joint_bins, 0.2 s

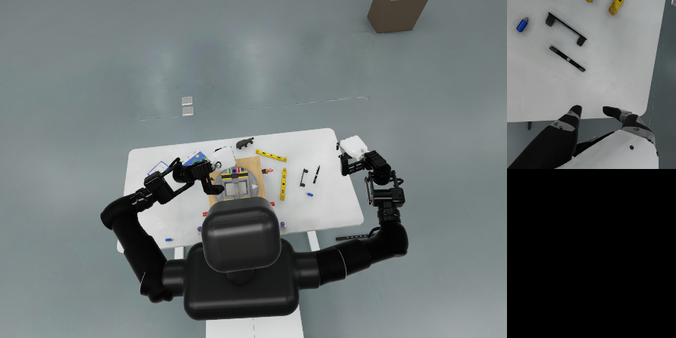R joints 31 -60 65 68 -116 17 25, 488 -445 174, 29 23 -93, 94 15 32, 26, tips -3 143 198, -3 171 212, -19 118 166, -41 123 160, -62 131 156. L joints -83 36 -23 -97 136 -35 -20, 448 53 216, 39 6 -92, 29 -96 6, 7, tips 14 126 199, 15 155 214, 27 115 170, 49 119 164, 70 124 158. Camera -108 -35 1151, 49 -3 -87, -8 -100 -1

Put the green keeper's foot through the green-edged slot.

128 128 128 128 128 128 128 84 128 128 128 128 128 128 128 128 128 128 128 128 128 128 128 119 116 142 140 149 145 119 0 128 128 128 128 128 128 128 128 128 128 128 128 128 128 128
